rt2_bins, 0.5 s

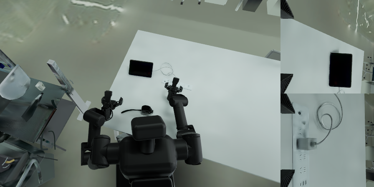R 654 -304 78, 76 -27 -59, -35 -94 -1, 108. L 481 219 208, 80 -14 -59, -16 -99 1, 108. Camera -154 34 1383, 49 -1 -87, -4 -100 0

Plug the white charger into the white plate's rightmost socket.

0 134 124 123 127 128 126 27 128 128 128 128 128 128 0
